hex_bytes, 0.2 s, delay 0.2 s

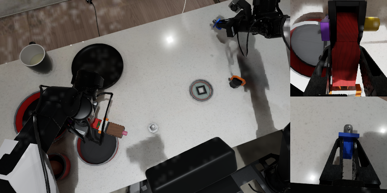R 304 666 533, -58 63 52, 68 1 74, 12. L -185 621 127, -20 98 5, 29 1 96, 34. Camera 718, 0 95 32, 100 0 0

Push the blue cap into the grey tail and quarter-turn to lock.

83669C7C5857761837FFF800800800800800800FFF
